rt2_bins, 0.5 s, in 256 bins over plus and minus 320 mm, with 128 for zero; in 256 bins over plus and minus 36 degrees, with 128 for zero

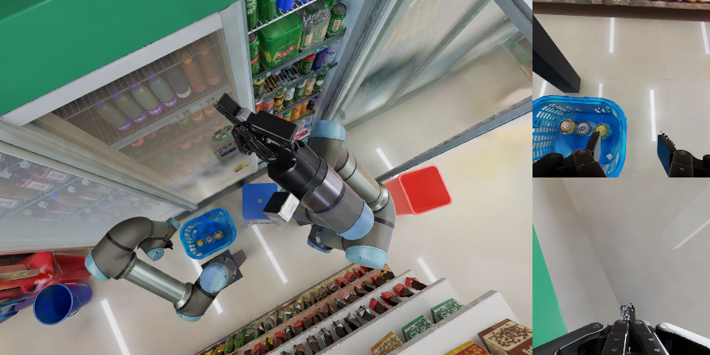R 219 -21 2068, 74 37 57, -41 -43 81, 0. L 270 605 677, -35 0 -94, -1 100 0, 61. Camera 49 18 2397, 18 -10 -98, -50 -87 0

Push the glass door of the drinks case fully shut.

0 119 124 137 138 122 122 255 128 128 128 128 128 128 80
